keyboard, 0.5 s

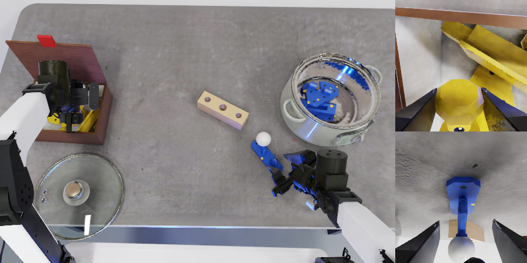R 224 831 284, -41 70 59, -81 0 -58, 53. L -337 822 458, -5 90 44, 0 44 -90, 44. Camera 882, 1 91 41, 100 -1 0

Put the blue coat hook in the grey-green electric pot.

L> z11
